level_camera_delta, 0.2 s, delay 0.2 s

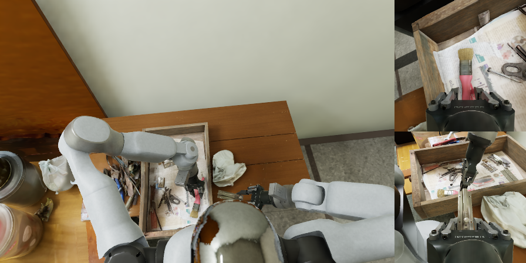R 159 1052 223, -65 75 15, 23 0 97, 32. L 3 1157 251, 18 93 -33, -94 26 23, 31. Camera 1182, 0 90 44, 100 0 0

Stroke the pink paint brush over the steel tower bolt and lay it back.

R500500500500500500468 L500490501501500500502
